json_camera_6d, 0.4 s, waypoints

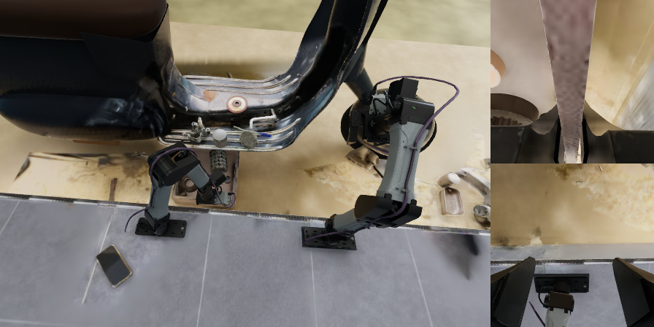R 402 -76 772, 3 4 100, 100 6 -3, 87. L -214 189 1117, -3 48 88, -6 88 -48, 12. Camera 866, 1 -49 -87
{"right": {"position": [0.402, -0.076, 0.772], "rotation": [0.064, -0.997, 0.037, 0.998, 0.062, -0.032], "gripper": 0.087}, "left": {"position": [-0.214, 0.189, 1.117], "rotation": [0.998, 0.069, -0.006, -0.063, 0.875, -0.480], "gripper": 0.012}}

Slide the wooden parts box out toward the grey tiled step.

{"right": {"position": [0.402, -0.076, 0.772], "rotation": [0.064, -0.997, 0.037, 0.998, 0.062, -0.031], "gripper": 0.087}, "left": {"position": [-0.213, 0.189, 1.118], "rotation": [0.998, 0.065, -0.008, -0.061, 0.875, -0.481], "gripper": 0.000}}
